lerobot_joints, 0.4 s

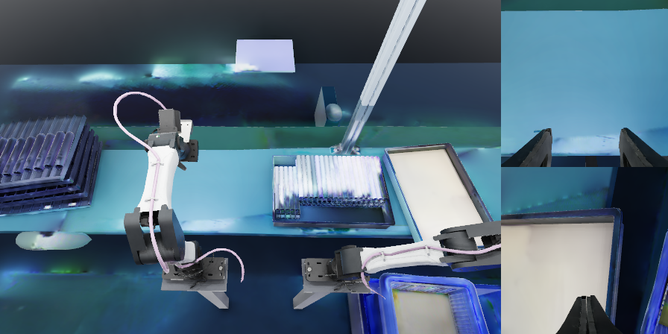R joints -91 140 110 -30 -30 2, 77 -806 219, 50 -44 -74, -86 -21 -46, 0. L joints 7 79 68 -51 3 6, 337 259 368, 48 -1 -88, 0 -100 1, 41. Camera -185 26 1155, 51 2 -86, 2 -100 -2
{"right_j1.pos": -90.9, "right_j2.pos": 139.9, "right_j3.pos": 110.1, "right_j4.pos": -29.7, "right_j5.pos": -30.3, "right_j6.pos": 2.4, "right_grip.pos": 0, "left_j1.pos": 6.6, "left_j2.pos": 78.9, "left_j3.pos": 68.5, "left_j4.pos": -50.8, "left_j5.pos": 3.5, "left_j6.pos": 5.6, "left_grip.pos": 45}

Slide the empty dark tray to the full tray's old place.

{"right_j1.pos": -87.6, "right_j2.pos": 139.5, "right_j3.pos": 101.2, "right_j4.pos": -22.9, "right_j5.pos": -20.9, "right_j6.pos": 3.9, "right_grip.pos": 19, "left_j1.pos": 6.6, "left_j2.pos": 78.9, "left_j3.pos": 68.5, "left_j4.pos": -50.8, "left_j5.pos": 3.5, "left_j6.pos": 5.6, "left_grip.pos": 45}
